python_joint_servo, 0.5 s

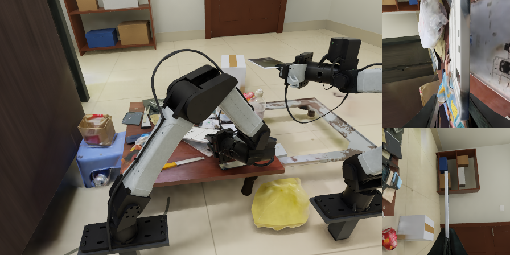R joints 3 60 39 14 -32 -91, 347 -203 291, 81 57 -11, 11 2 99, 3. L joints -69 129 79 -57 -74 -19, 282 39 68, 86 43 -27, -23 -14 -96, 26. Camera -381 203 548, 84 -12 -53, -15 -99 0
right.servo_j([0.053, 1.040, 0.675, 0.241, -0.550, -1.592])
right.gripper.move(0.003)
left.servo_j([-1.196, 2.243, 1.387, -1.003, -1.284, -0.324])
left.gripper.move(0.026)

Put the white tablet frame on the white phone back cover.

right.gripper.move(0.000)
left.servo_j([-1.181, 2.211, 1.353, -0.889, -1.193, -0.212])
left.gripper.move(0.037)
